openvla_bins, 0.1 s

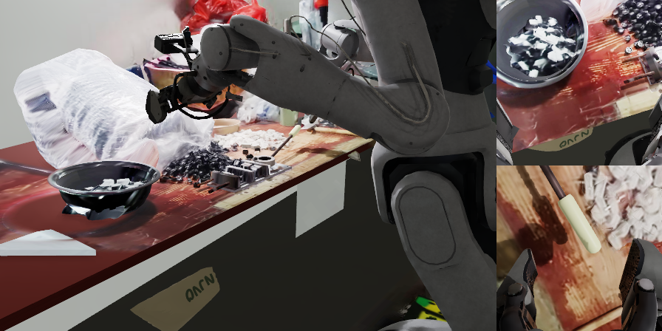R 161 -150 1705, -42 87 26, -59 -48 65, 80. L -142 -113 1153, -49 35 80, 80 -19 58, 121. Camera 463, 0 -96 -29

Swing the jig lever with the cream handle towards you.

126 130 127 129 125 127 169 128 128 128 128 128 128 255
